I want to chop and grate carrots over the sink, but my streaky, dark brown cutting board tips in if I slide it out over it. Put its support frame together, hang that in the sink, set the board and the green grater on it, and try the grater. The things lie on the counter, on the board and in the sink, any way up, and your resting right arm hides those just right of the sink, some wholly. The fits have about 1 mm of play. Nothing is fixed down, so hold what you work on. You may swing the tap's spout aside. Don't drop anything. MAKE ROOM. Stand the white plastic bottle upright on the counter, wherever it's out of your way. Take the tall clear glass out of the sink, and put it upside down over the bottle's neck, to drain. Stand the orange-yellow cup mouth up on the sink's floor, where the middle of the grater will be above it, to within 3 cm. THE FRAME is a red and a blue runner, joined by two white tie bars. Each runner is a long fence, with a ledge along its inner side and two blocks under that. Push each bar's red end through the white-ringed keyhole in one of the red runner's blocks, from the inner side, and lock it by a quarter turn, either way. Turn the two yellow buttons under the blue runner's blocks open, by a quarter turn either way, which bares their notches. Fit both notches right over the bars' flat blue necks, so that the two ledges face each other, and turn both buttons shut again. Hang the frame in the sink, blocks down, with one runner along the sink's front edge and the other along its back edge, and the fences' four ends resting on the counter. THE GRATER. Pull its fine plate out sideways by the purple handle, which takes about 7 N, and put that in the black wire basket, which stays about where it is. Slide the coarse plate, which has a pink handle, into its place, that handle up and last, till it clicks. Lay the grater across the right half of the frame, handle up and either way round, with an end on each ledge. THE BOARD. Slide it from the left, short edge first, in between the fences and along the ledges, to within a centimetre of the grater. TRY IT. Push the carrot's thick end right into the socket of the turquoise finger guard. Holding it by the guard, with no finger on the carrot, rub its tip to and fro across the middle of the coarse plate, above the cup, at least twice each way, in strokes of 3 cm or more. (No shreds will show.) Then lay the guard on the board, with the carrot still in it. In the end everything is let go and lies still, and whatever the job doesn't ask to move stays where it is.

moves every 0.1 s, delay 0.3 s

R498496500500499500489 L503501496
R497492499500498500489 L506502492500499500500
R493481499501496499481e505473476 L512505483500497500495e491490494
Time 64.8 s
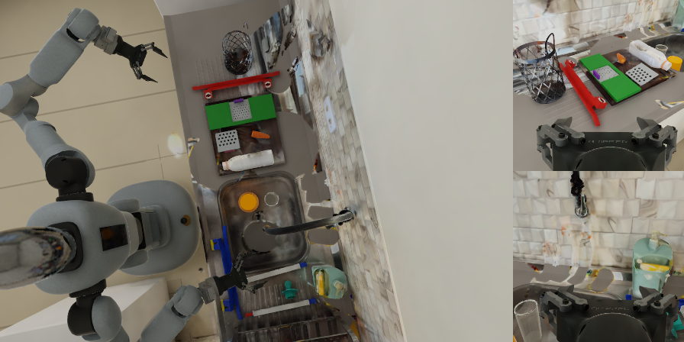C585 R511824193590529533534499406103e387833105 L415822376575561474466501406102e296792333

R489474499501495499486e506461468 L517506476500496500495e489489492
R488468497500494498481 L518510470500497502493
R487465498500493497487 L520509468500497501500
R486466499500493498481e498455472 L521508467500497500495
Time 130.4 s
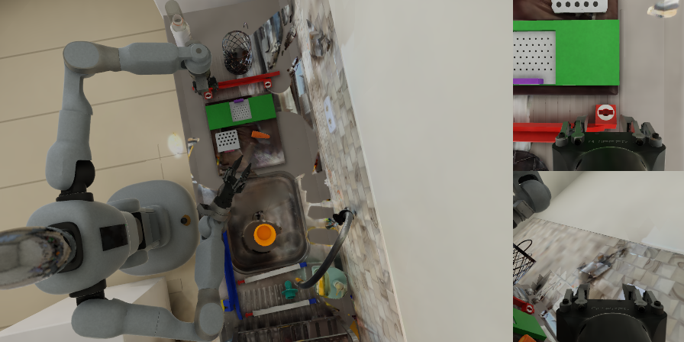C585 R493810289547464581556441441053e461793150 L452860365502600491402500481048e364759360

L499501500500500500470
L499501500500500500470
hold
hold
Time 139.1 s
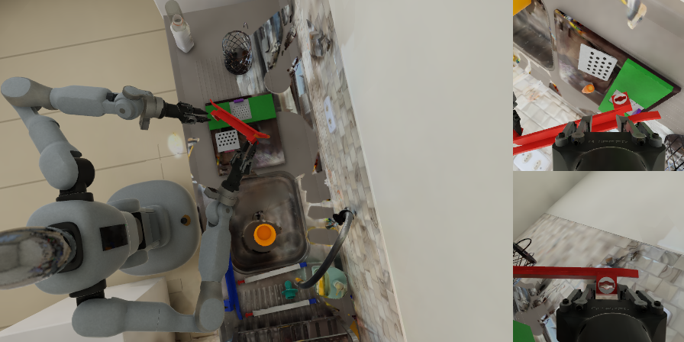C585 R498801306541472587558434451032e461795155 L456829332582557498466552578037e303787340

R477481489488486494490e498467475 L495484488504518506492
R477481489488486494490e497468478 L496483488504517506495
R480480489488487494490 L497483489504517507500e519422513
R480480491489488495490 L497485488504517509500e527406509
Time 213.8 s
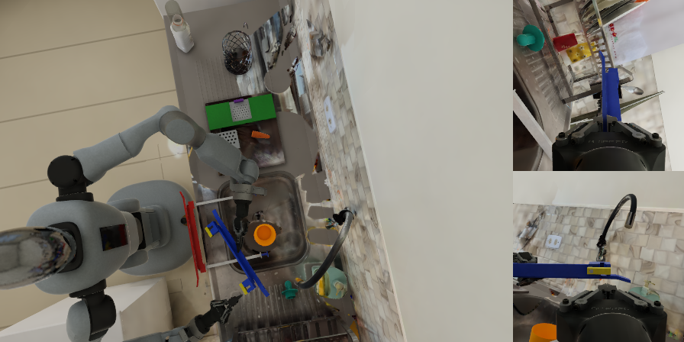C585 R490822168577479560555474420000e345824105 L485828204492494400468406508007e433774316

R507495508
R503493505
R499490503
R497487502
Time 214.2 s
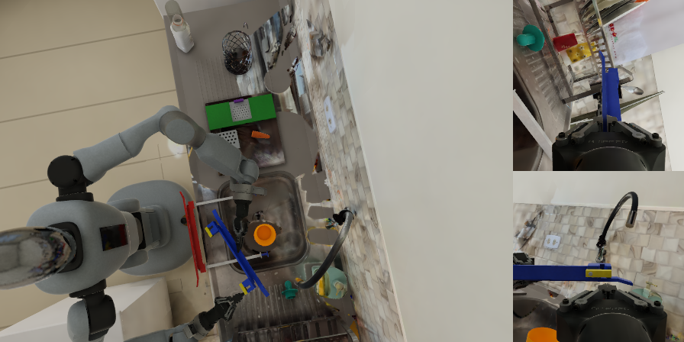C585 R494821171577479560555474420000e348826105 L485828204492494400468406508007e433774316

R496486502
R495487503
R494487504
R494488506
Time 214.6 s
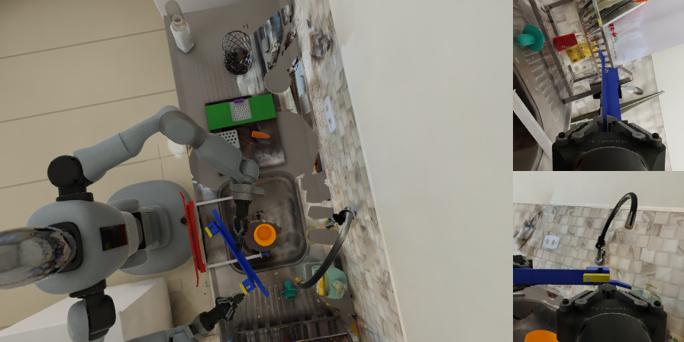C585 R495818171578480560555474420000e349826104 L485828204492494400468406508007e433774316

R493488507
R492489508
R492490508
R492492509
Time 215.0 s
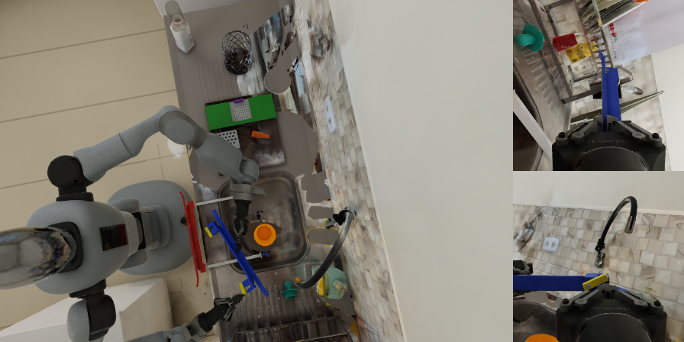C585 R493815171578480560554474420000e347825104 L485828204492494400468406508007e433774316

R492493509
R494494507
R494495507
R494495508
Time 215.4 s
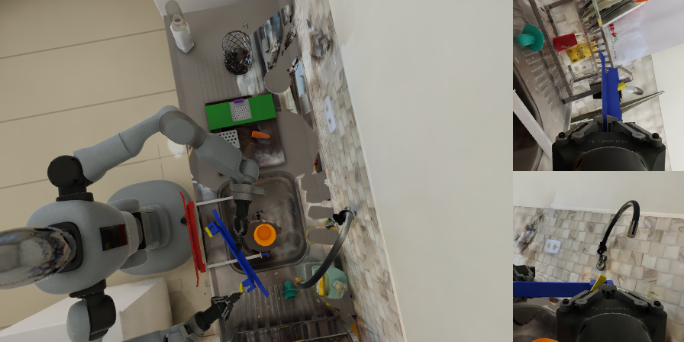C585 R491813173578480560555474420000e346824104 L485828204492494400468406508007e433774316

R494496508e499496497
R493497508e499496497
R492498510
R494497508
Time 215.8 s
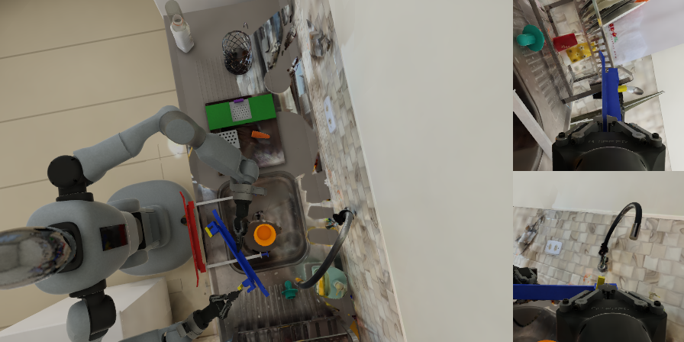C585 R490812175578479559554474420000e345824104 L485828204492494400468406508007e433774316

R496497505
R496497505
R496497505
R496497505
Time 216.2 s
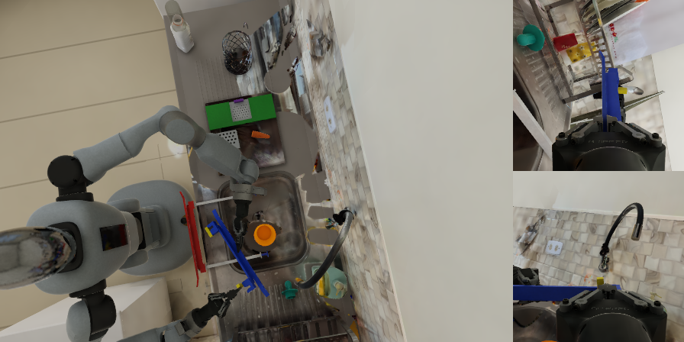C585 R489812176578479559554474420000e344823104 L485828204492494400468406508007e433774316

R497497505
R497497505
R497497505
R497497505
R497498504
R497498504
R497498504
R494499501
R491499498
R485502494500498500500
R481505490 Le503494494
R482508496501497502500 L503496499499499499494e504492494
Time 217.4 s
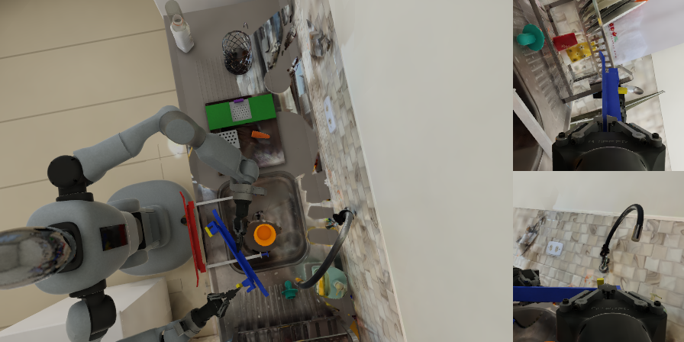C585 R487812176578479559554474420000e343822104 L485829204492494400468406508007e433774315

R484508505502495504500 L505492498499499498494
R487508518503493505500 L511483497496496497494
R489507528504492505500 L516476495494494496494
R490507534504491505500 L518471495493494495494
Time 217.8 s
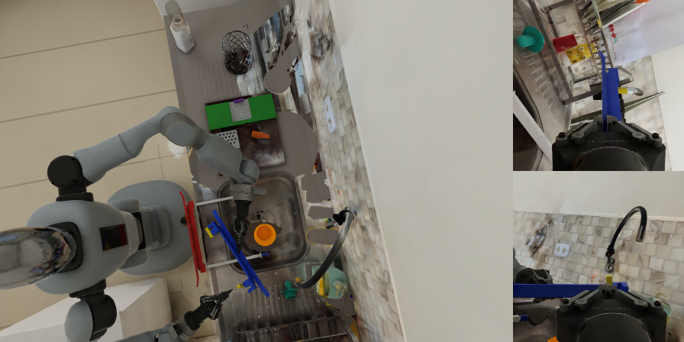C585 R480814175575480563558476422000e338818104 L486828204493494400467406508007e434773314

R490506534504490505500e519498488 L519470495493493494494
R491506532504490505500e521497487 L520471495493493494494
R492507529503492504500 L516474496494494495494
R495506520502494503500 L512482497496496497494
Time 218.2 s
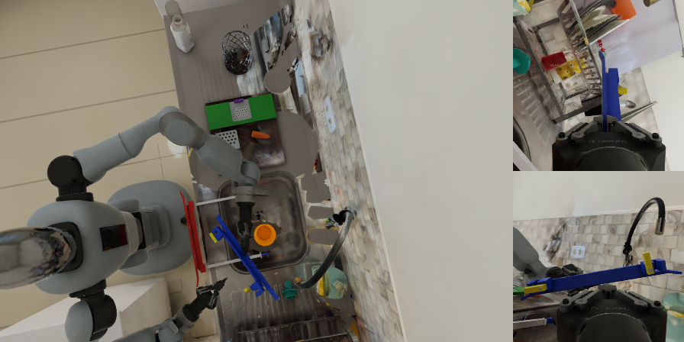C585 R475818187568482571570486430000e341818101 L494817201502485401459410513007e434772314

R496506515501495503500 L509486497497497498494
R498506512501497503500 L509487497497497497494
R499506510501497503500 L508488497497497497494
R500505508501498502500 L506490498498498498494
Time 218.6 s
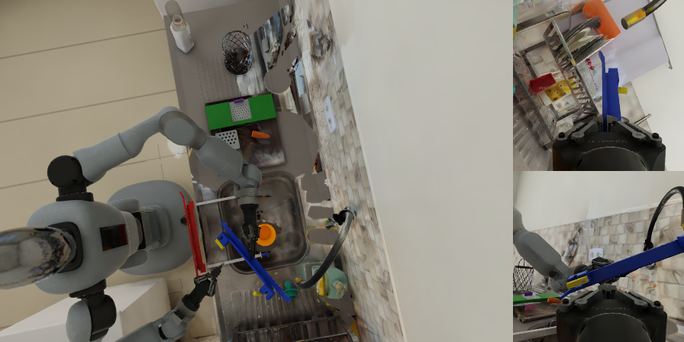C585 R472819197561481577577491436000e346818099 L499809200507478403454413516007e434772315

R500505506501498502500 L505493499498498499494
R501505504 L504495499
R501504502 L503495499
R501504503500499501500 L503496499499499499494
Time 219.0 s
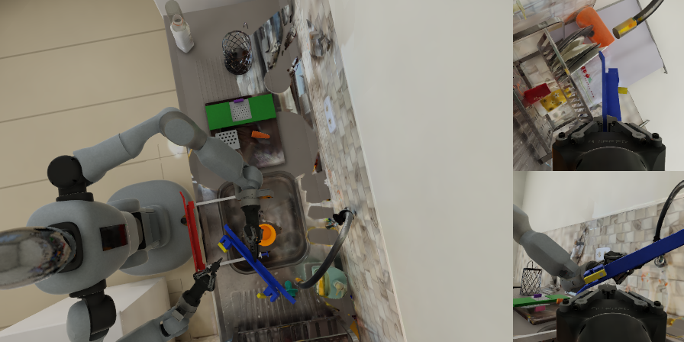C585 R471820201558482579580494440000e349819099 L502805199509475404451415518007e434772314

R501504504 L504495499e499504501
R501504503500499502500 L504495499499498499494
R502505501 L503497500
R502503499 L501499502
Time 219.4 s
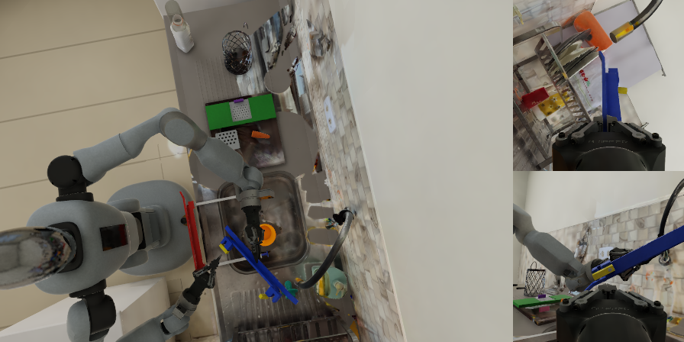C585 R470820204557482580581496441000e350820099 L503803198510473404450415518007e434772314

R502502499
R502503498
R502502498
R502502498
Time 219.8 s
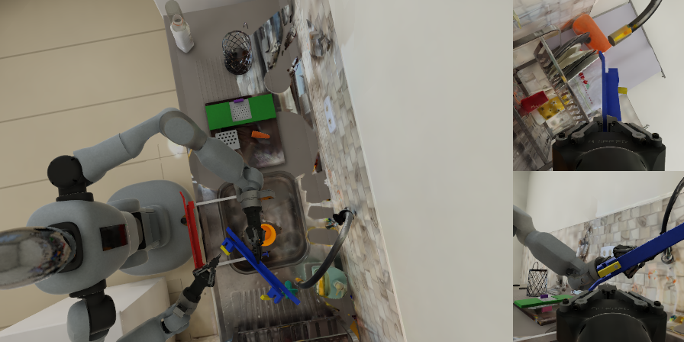C585 R470821205556482581582497442000e351820099 L504802198512473404449416518007e434773315

R502502498
R502502499
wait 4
R504500504
R507499508501500500500
R508497510
R508497511
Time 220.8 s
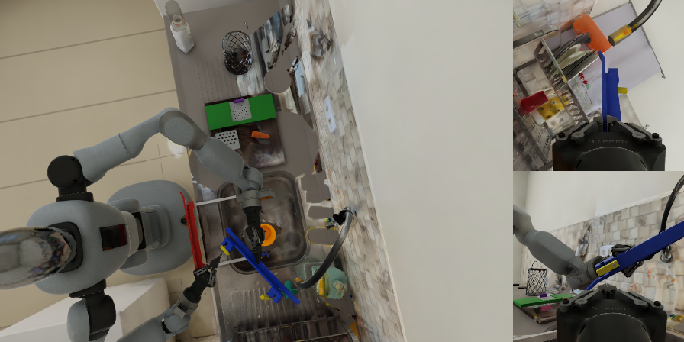C585 R471822205557483580581497442000e351821099 L504802198512473405449416518007e434773315

R506496510e503516512
R504495509e499516514
R499492506
R495489505
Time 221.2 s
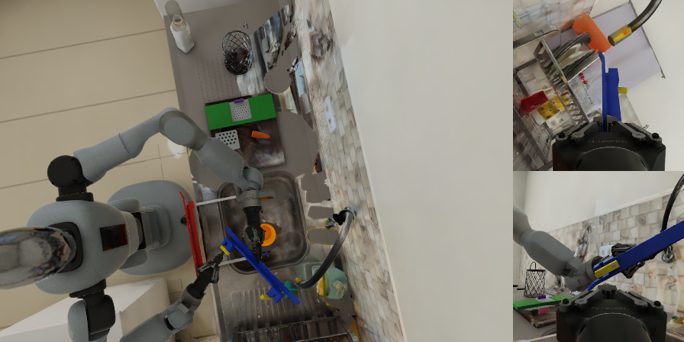C585 R474821208557483580581497442000e354824100 L504802198512473405449416518007e434773315

R492487505
R491488504
R492488503e491503506
R493488503e491504507
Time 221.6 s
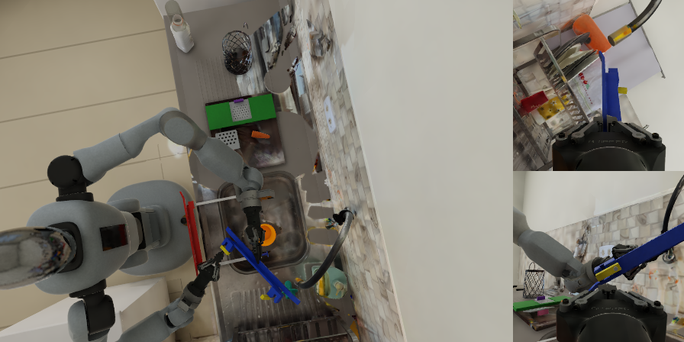C585 R474819210557483580581498442000e353827104 L504802198512473405449416518007e434773315

R494486503
R494486502
R495485501
R497485500
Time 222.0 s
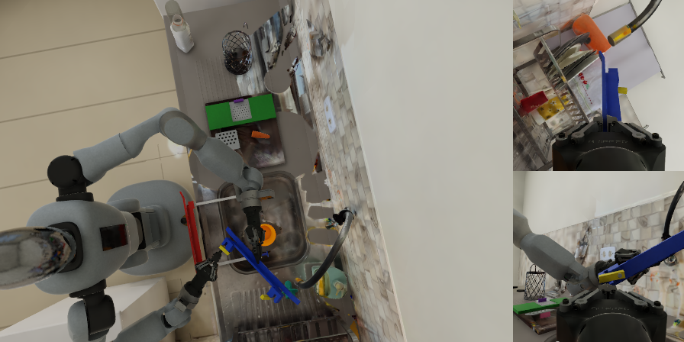C585 R473817211557483580581498441000e351827104 L504802198512472405449416518007e434773315

R498486499
R499486499
R500487498
R501488497
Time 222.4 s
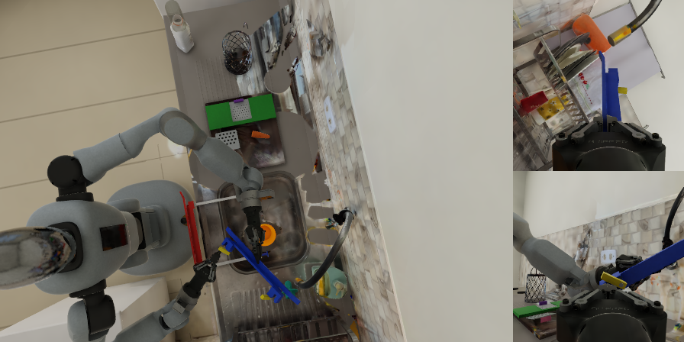C585 R472813210557483580581498442000e351827104 L504802198512472405449416518007e434773315

R502489497
R502490498
R501491499
R500492499
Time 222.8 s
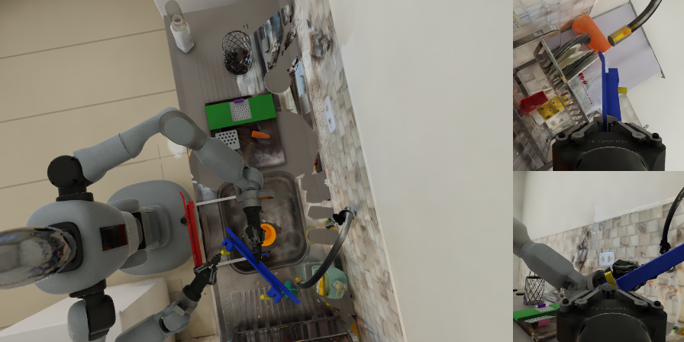C585 R473810209557483580581498442000e352826103 L504802198512472405449416518007e434773315

R500493499
R500493499
R500493500
R500493500
R500494500
R501495499 L499502499
R501497499 L499502499
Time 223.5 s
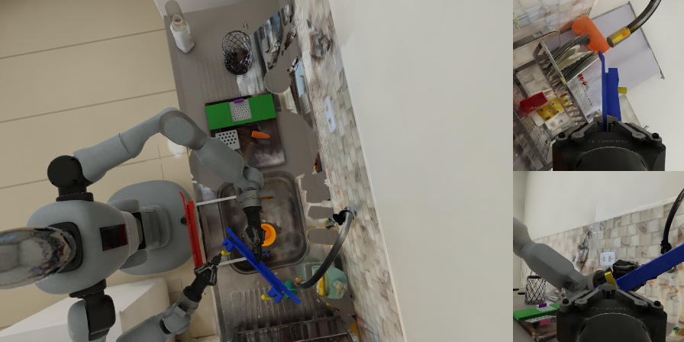C585 R473809209557483581582498442000e352826102 L504801198512472405449416518007e434773315

R501498500 L499503500
R501498500 L499503500
L499503499
L498503499
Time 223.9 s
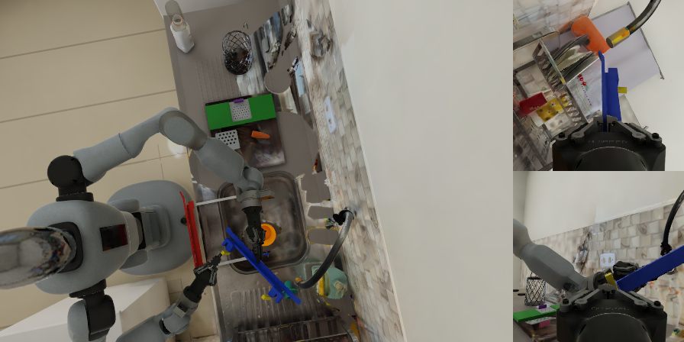C585 R473808209557483581582498442000e352825102 L504801198512472405449416518007e434773315

L498503499
R497500496 L498503499
R494501493 L498503499
R490504487500500501500 L498506501502501498494
R486508483500500502500 L498509503504502496494
R486517491500500507500 L502511509508501493494
R490521498501501512500 L503514512511502490494
R495524508503501517500 L505516515513502488494
